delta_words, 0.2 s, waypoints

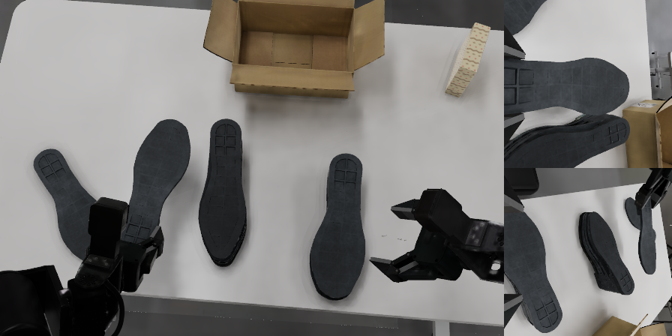R 201 912 241, -63 71 30, 43 0 90, 79. L -183 973 267, 16 70 69, 97 0 -23, 55. Camera 1094, 0 93 36, 100 0 0

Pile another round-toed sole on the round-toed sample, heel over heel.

R left 32 up 4 away 5 ccw 7 open 1 L right 23 up 4 cw 9 close 28
